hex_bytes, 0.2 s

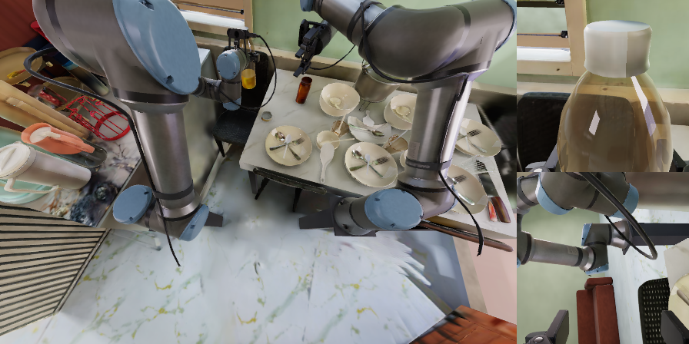R 146 371 604, -63 22 -74, 14 97 17, 79. L -59 433 803, 18 36 92, 98 0 -19, 76. Camera 648, -1 92 38, 100 1 0

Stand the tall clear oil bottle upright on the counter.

8027FC81D8137F580818A80B7767C3800800800416
